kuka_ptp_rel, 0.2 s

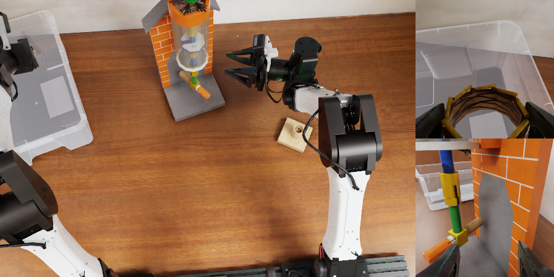R joints 1 137 84 50 -76 -4, 519 -70 142, 21 98 -1, 98 -21 0, 45. L joints 22 118 103 -22 12 7, 557 444 201, 79 10 -61, 15 -99 3, 61. Camera 23 29 893, 37 -3 -93, -8 -100 0

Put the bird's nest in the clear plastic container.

R: GRIP(46.0)
L: PTP_REL {A1 0.85, A2 1.40, A3 -2.26, A4 2.96, A5 -0.88, A6 0.09}
L: GRIP(56.9)
